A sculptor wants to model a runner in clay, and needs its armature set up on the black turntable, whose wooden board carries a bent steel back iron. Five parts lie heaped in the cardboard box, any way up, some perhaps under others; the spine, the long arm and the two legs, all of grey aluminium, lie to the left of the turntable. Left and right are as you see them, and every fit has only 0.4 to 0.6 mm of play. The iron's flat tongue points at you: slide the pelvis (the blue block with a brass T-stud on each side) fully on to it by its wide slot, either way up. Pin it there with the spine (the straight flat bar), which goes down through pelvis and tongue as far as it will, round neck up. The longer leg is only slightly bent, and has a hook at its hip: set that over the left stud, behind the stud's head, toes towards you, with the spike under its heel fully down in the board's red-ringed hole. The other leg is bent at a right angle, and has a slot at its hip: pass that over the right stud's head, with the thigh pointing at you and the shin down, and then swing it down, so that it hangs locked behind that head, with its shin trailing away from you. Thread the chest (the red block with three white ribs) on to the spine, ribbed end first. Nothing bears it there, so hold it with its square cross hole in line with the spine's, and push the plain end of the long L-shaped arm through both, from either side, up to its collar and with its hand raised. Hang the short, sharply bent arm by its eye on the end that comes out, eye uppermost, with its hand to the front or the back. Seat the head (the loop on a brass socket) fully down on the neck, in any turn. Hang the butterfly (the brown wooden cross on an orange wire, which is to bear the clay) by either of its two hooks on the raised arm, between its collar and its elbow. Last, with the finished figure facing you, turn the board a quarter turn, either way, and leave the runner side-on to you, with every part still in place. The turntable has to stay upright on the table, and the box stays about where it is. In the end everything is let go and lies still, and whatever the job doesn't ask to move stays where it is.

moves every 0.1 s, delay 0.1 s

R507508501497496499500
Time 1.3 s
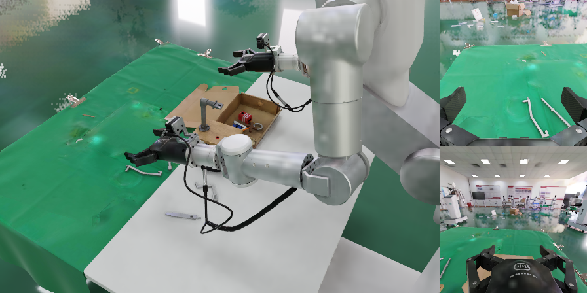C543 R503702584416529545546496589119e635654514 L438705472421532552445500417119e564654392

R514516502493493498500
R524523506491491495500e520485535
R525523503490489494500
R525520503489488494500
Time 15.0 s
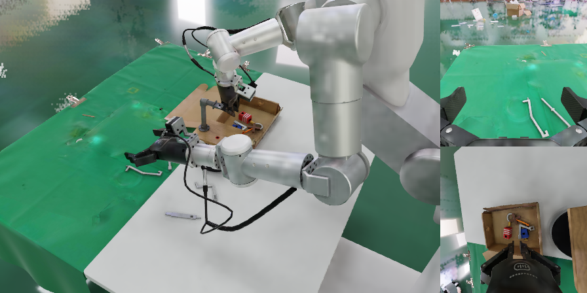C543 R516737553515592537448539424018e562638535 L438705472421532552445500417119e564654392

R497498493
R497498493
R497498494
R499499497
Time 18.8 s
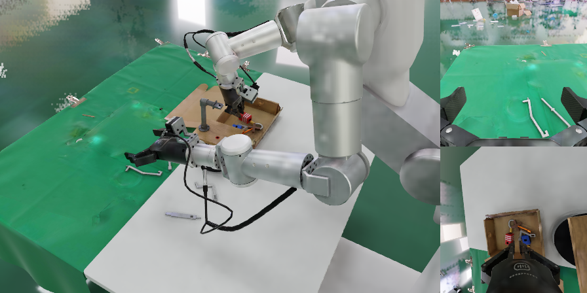C543 R522737552521590537447543426014e561638533 L438705472421532552445500417119e564654392

hold
R498499496
R496498493
R495498491
R495498494
R495498495
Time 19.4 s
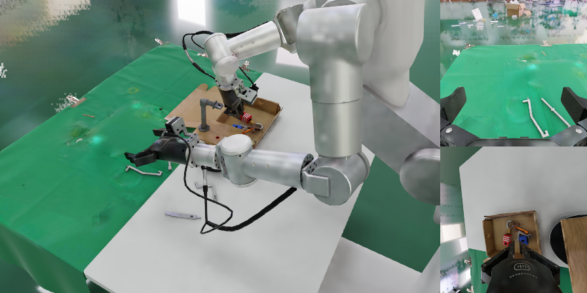C543 R521737549522591536447542426015e560638532 L438705472421532552445500417119e564654392

R495497495
R495497494
R496498497
R497499500
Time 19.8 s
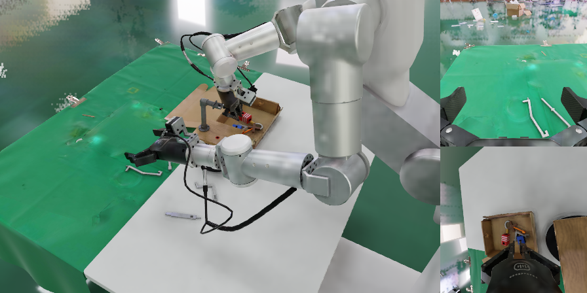C543 R520736546522591536447542426015e559637530 L438705472421532552445500417119e564654392

R498499501
R498499501
R498499501
R498499501
R498499500
hold
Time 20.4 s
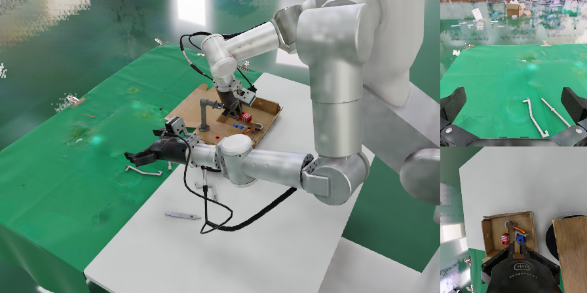C543 R520736547522590537447543426015e559637530 L438705472421532552445500417119e564654392

hold
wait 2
R497502504496497502534
R494504507493495504534
R497504511490494506524
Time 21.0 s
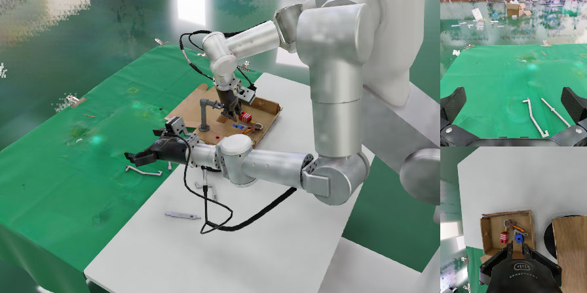C543 R518736547519592534449539423033e561637533 L438705472421532552445500417119e564654392

R497503507488493507507
R498501508489492509500
R498499505488491510500e539496540
R503496503489491511500e543493540
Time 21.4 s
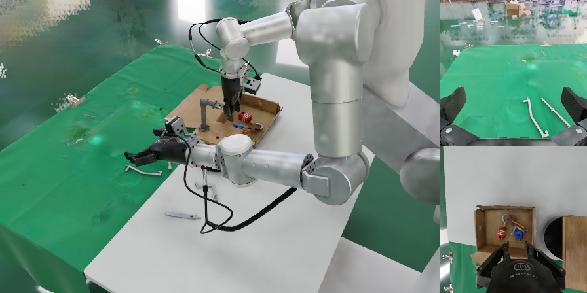C543 R516737550505598520455520413047e573638546 L438705472421532552445500417119e564654392

R504491506492491512500
R510491498493490510500
R514490495494490508500
R510498495496494504500
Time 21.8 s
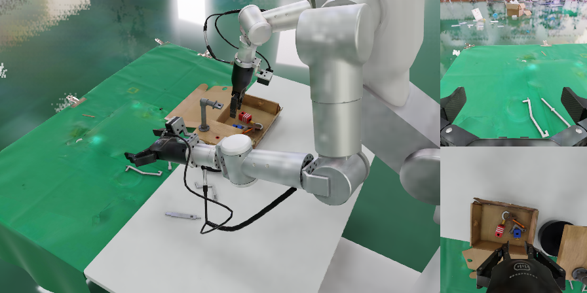C543 R517734550488599508467503406047e589636559 L438705472421532552445500417119e564654392

R504506499
R501509498499499500500
R502509499
R503509500
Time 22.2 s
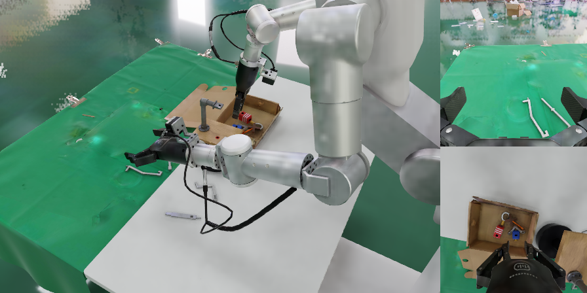C543 R518735549485599505471500404047e595636561 L438705472421532552445500417119e564654392

R502509500500499500500
R502507500
R503504499
R502502500
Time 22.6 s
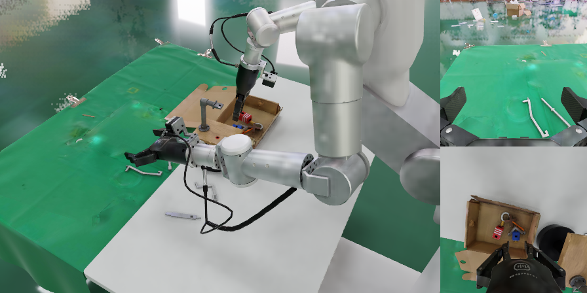C543 R519737549484599505472500404047e595636560 L438705472421532552445500417119e564654392

R502502499
R502502499
R502502499
hold
hold
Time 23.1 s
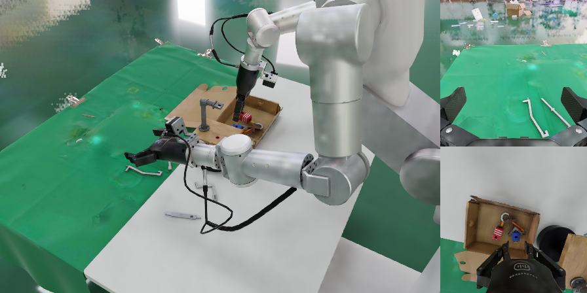C543 R519738549484599505472500404047e595637560 L438705472421532552445500417119e564654392

hold
R498511501
R497522502500501500500
R499527502
R499526501
R498521501
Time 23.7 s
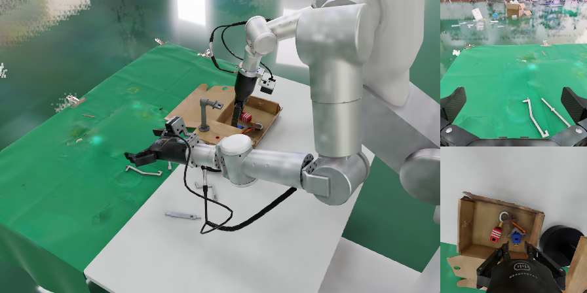C543 R517746550484599505471500404047e594639558 L438705472421532552445500417119e564654392

R499517501
R500510501
R501506500
R500502500500500500469
